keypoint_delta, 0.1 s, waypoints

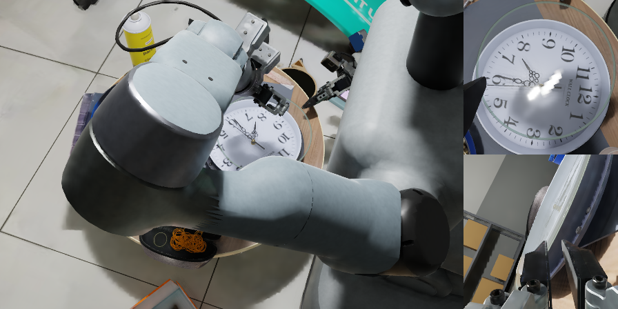R 180 968 690, -81 0 -59, -28 88 38, 12. L 63 803 589, 31 88 37, 77 -1 -63, 101. Camera 1016, 0 87 50, 100 0 0

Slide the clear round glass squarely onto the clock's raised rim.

R500500502497513503499487499 L500500499500501502500500502
